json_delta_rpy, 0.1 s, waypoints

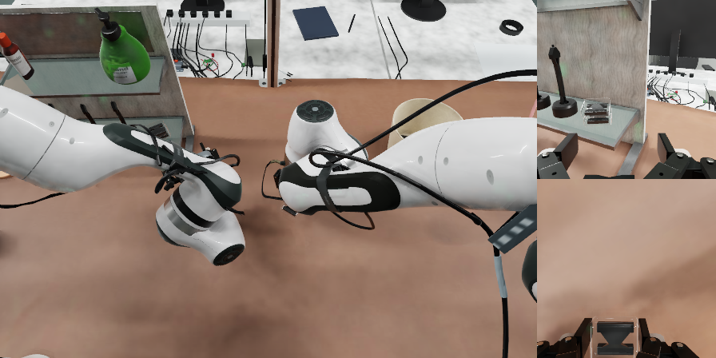R 450 -68 69, 0 3 -100, -53 -85 -3, 51. L 544 228 168, 89 42 -21, 43 -90 1, 85. Camera 14 2 887, 53 0 -85, 2 -100 1

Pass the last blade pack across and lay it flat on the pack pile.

{"right": {"position": {"x": 3.2, "y": 3.6, "z": 32.1}, "rotation": {"roll": -2.0, "pitch": 0.2, "yaw": 7.9}, "grip": 0.12}, "left": {"position": {"x": -41.8, "y": -45.4, "z": 10.8}, "rotation": {"roll": 0.5, "pitch": -0.4, "yaw": -5.4}, "grip": 0.94}}
